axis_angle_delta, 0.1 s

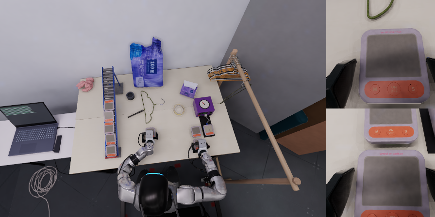R 317 -270 18, 75 13 -65, 17 -99 0, 82. L 374 79 22, 80 7 -59, 8 -100 -2, 82. Camera 57 -45 1145, 42 3 -91, 4 -100 -2

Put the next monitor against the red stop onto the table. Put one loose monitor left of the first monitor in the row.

right position: 0.0 -0.3 0.1; rotation: -0.89 0.07 -0.45 0.5; gripper: 8.3
left position: 0.2 -0.3 0.5; rotation: -0.19 -0.88 -0.43 0.8; gripper: 8.3
